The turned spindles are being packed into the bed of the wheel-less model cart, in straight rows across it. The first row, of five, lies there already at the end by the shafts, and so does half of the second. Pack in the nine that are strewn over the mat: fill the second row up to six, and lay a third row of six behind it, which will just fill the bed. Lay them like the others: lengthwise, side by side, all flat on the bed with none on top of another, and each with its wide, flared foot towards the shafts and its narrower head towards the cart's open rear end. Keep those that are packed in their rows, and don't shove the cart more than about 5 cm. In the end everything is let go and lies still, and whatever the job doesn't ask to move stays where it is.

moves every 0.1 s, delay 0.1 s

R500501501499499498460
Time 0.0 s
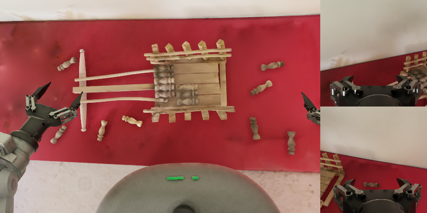C581 R586670278481559579597499524097e570620134 L418665282524556579596501471097e410611133

R500503503499497496460
R500507507498494493460
R500511509496493491469e531495511
R499515511495490489481e537494516
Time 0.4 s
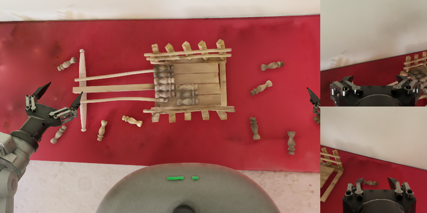C581 R586672280482562576596493529051e574620136 L418665282524556579596501471097e410611133

R499518512495488487491
R499520512494487487500
R498520512494487487500
R500520512494486487500
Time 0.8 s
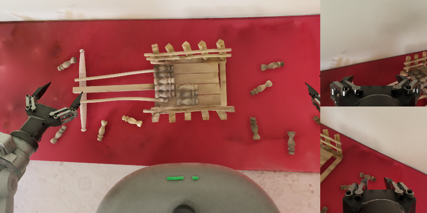C581 R586679285482571568587480545037e587618144 L418665282524556579596501471097e410611133

R499521511493486488500
R501520512494486488500
R501520512494486489500
R501521511494485490500e513497534
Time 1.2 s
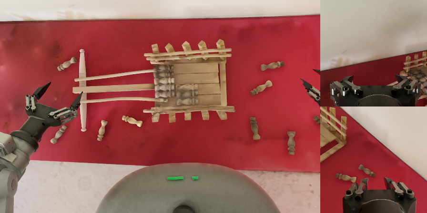C581 R586687290482579558572471563037e598616157 L418665282524556579596501471097e410611133

R501521511494485490500e509497535
R500522511493485490500
R500521511493484490500
R502521511494484491500
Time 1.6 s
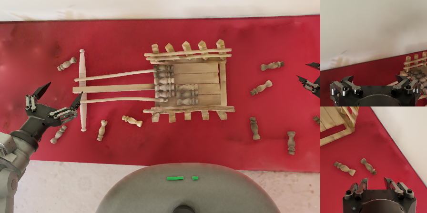C581 R586694295482587547552468579037e602614171 L418665282524556579596501471097e410611133

R502522510494485492500
R502522510493485492500
R501521510493484493500
R500522510493484494500
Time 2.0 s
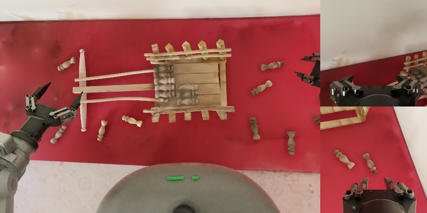C581 R586702301483592535529471591037e604611186 L418665282524556579596501471097e410611133

R499523509493484494500
R498521509493485495500
R499518507494487496500
R499515505495490497500
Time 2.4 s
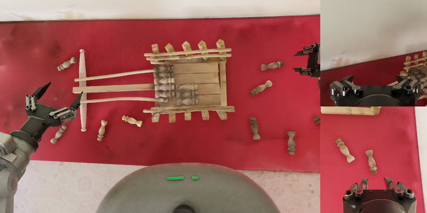C581 R586709306483596523505477597037e600609202 L418665282524556579596501471097e410611133

R499513503496492498500
R499511503497493498500
R499509502497494498500
R498508502497494499500
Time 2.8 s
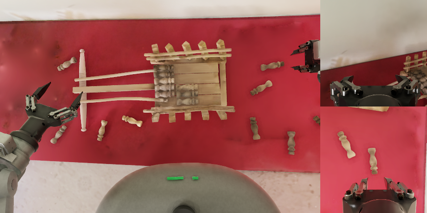C581 R587713307484597516493482598037e596607211 L418665282524556579596501471097e410611133

R498508503498494499500
R500508503498495499500
R499506501498496499500
R499503500
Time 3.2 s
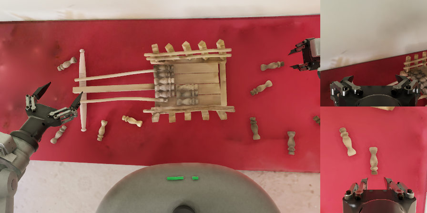C581 R587716308484598512485486598037e593605216 L418665282524556579596501471097e410611133

R498501500
hold
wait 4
R486504497
R474506494
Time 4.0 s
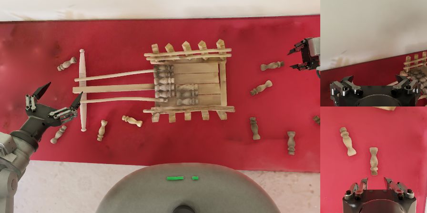C581 R586717309485598511484486598037e592605217 L418665282524556579596501471097e410611133

R468507492
R481503496
R489507499
R492511500
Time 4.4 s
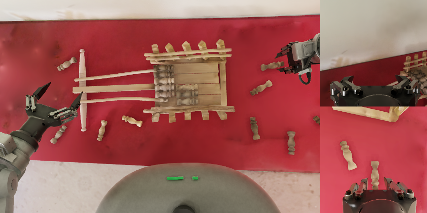C581 R577719307484598511484486598037e590608216 L418665282524556579596501471097e410611133

R490512499
R491510499
R494508500
R495507500
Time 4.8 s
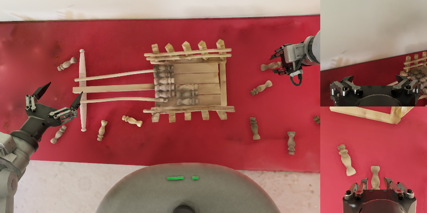C581 R573723307484598511484486598037e587608217 L418665282524556579596501471097e410611133

R495506500
R495506500
R495506500
R496504500
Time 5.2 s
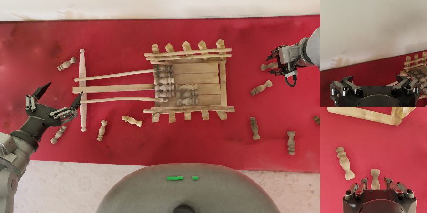C581 R572726307485598511484486598037e585609218 L418665282524556579596501471097e410611133

R498502499
hold
hold
hold
R500500500500499501462 L500500500500500500460
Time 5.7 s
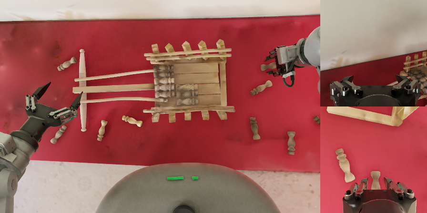C581 R571726307484598511484486598037e584609218 L418665282524556579596501471097e410611133

R501500500500499501462 L500500500500500500460
R502500501500500500474 L500500500500500500460
R501500501500500500485 L500500500500500500470
R500500500500500500485 L500500500500500500482
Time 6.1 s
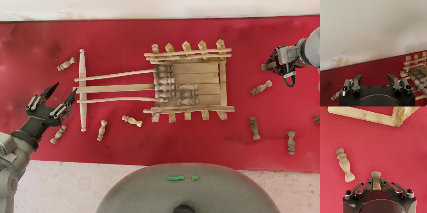C581 R571726307484598511483486598015e584609219 L418665282524556579596501471051e410611133

R500500500500500500485 L500500500500500500491
hold
hold
hold
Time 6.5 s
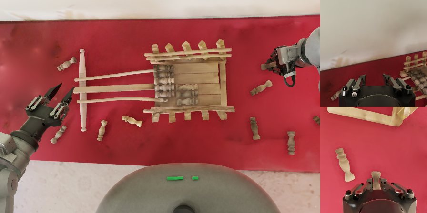C581 R571726307484598511483486598015e584609218 L418665282524556579596501471037e410611133

hold
R500493500 L498502498499500501500
R501486499 L496504496498501502500
R499474499 L491510491495502503500
R496466498500502500490 L488514488493502503500
R485467499 L483519484492502505500
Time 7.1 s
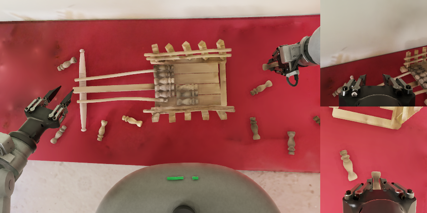C581 R570720305484598510484487598015e587609215 L415668280524560576595502469037e407610133

R476472498499501500490 L482522482491503506500
R479483498 L487516487494502504500
R477486499500501501490 L487517487494502503500
R474487495 L484523482491503504500e477486503
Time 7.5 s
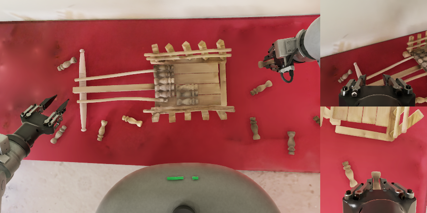C581 R563710305485598509486489598015e590610212 L409675274522568570594505466037e401607133

R467486495499501501490 L479526479489503506500e473484505
R466486495498501500490 L480526479489504506500
R466487495 L481526479489504505500
R465488495499501500490 L480526479490504505500
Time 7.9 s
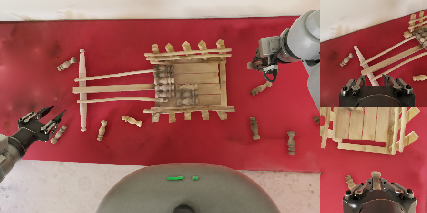C581 R552705303485599507489491599015e588611212 L402684266519579558591507460037e393601135

R466490494e494499506 L480525481490504505500
R464492494499501501490e494498508 L481524481490504505500
R467494495499500500490 L482522483491504504500
R466495493498500500490 L484521483491503503500e482488513
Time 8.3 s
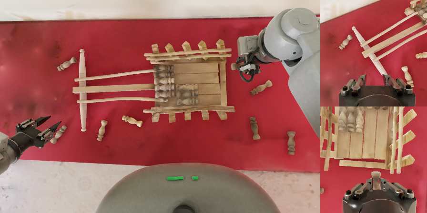C581 R539702301485599506491492599015e585611214 L394694259517587546588508454037e386597139

R464497493498501500490 L484519484492503503500e483489513
R464498494 L484518485492503504500
R464499493499501500490e487498510 L486517486493503503500
R464499493498501500490e487497512 L487516488493503503500
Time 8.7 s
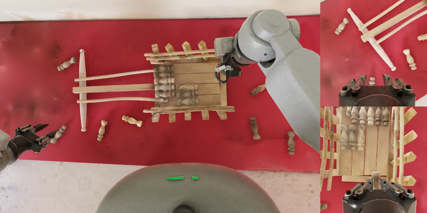C581 R526701299485599504493495600015e578613217 L388702253514593535586506449037e380594144

R466501494 L488515488494503502500
R465502492498501500490 L489513489494502502500
R465502493 L488513489494502502500
R466502494498501500490 L490511491495502502500
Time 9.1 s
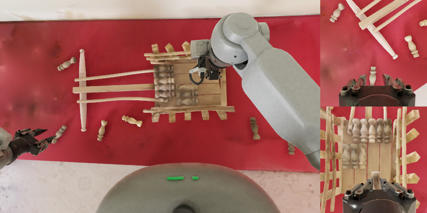C581 R513701297486599503495497600015e573612220 L383707249512596526584504445037e378593148

R478502495e490496508 L493507494497501501500
R483503496e493496508 L493509493496502501500e493495510
R489506498500501499490 L491512491495503502500e492495513
R487507496 L490512491495502502500
